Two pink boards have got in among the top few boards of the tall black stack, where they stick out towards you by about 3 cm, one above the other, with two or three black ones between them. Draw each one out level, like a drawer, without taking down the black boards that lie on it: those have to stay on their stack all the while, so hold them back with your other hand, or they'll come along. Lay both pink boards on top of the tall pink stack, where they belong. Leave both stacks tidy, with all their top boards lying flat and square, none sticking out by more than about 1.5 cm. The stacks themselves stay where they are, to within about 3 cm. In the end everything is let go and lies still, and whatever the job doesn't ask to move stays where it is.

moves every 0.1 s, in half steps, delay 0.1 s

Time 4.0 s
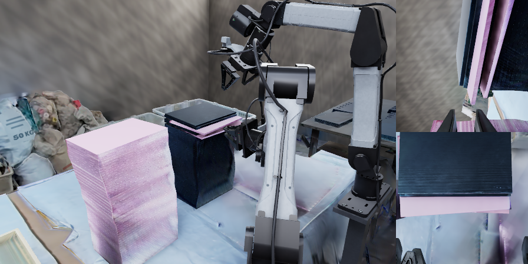C520 R525552493464585538571499570098 L519583473434502575513599508017

R473476509508502509500 L532492546499514517500
R473478509508502509500 L535494549500514516500
R475480508505502509500 L533500543499512514500
R477480509504502507500 L529498536498512513500
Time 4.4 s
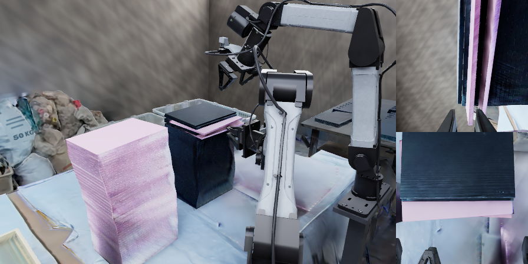C520 R523552494463584539571499570098 L521585479437499578505600505017

R477478509504502507500 L527494533502510511500
R478478506505502509500 L526490531502510508500
R480478505505502509500 L525494529502510508500
R480480505504502507500 L525494529502510508500
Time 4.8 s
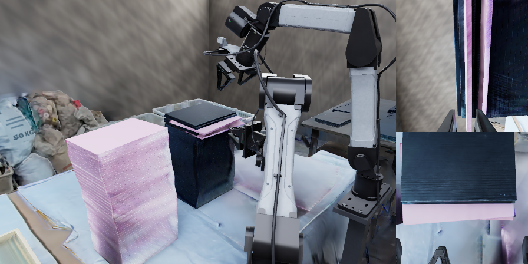C520 R522552494463584539572499570098 L523586482439498579500600503017

R481480507504502507500 L524494528502510508500
R481480507506502506500 L522492522503508505500
R483480506506502506500 L519490516504506502500
R484478505504502507500 L517488513505506501500
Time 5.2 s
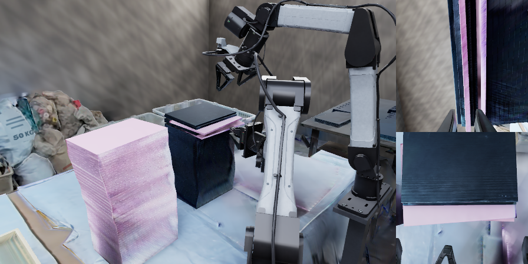C520 R521553494463584539572499570098 L524586484441497581497600502017

R484478505505502509500 L517490513504506500500
R484478505505502509500 L517490513504506500500
R489482505503502505500 L516490514504506500500
R492488502 L513494511504506500500
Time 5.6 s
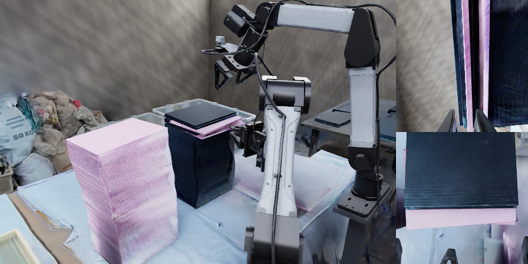C520 R520552495462583540572499569098 L525586484441496581497600502017

R497496502 L509498506
L504500502
hold
hold
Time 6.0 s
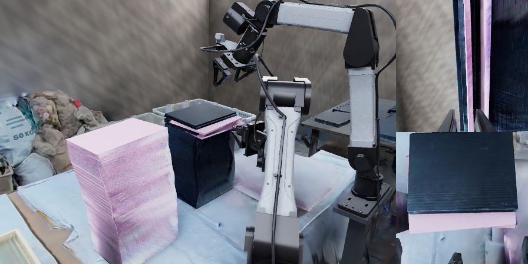C520 R519550495461582541573500569098 L526586486443495582497600504017

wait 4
R499526503492500491500 L494502506
R494552506485498483500 L488502512
R488574512477500477500 L484506517
R488584512473500474500 L481508519500498500500
